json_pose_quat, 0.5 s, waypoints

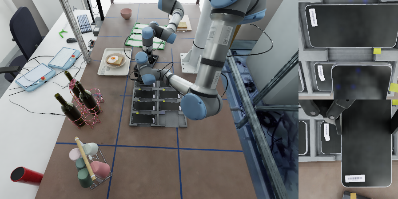R 422 154 97, 0 -1 -100, 100 -1 0, 12. L 443 277 86, -1 -34 -94, 100 -1 0, 76. Camera 369 1127 995, 3 -58 -82, -100 -4 -1
{"right": {"position": [0.422, 0.154, 0.097], "rotation": [0.004, 0.710, 0.705, -0.003], "gripper": 0.012}, "left": {"position": [0.443, 0.277, 0.086], "rotation": [0.121, 0.700, 0.693, -0.125], "gripper": 0.076}}

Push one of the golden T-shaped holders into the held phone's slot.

{"right": {"position": [0.421, 0.159, 0.097], "rotation": [0.003, 0.710, 0.704, -0.003], "gripper": 0.011}, "left": {"gripper": 0.036}}
